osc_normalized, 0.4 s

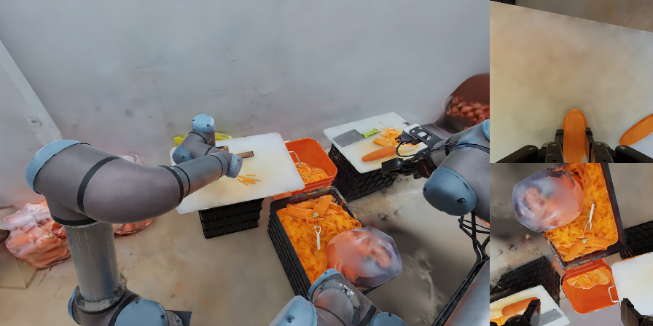R 374 -362 786, 47 3 -88, 1 100 4, 88. L 588 236 464, 7 3 -100, -46 89 -1, 26. Camera -112 73 1326, 67 1 -74, 5 -100 3

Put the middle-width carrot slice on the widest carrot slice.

[0.000, 0.000, 0.000, 0.000, 0.000, 0.000, -1.00, 0.000, 0.002, -0.003, 0.000, 0.000, 0.000, 0.08]
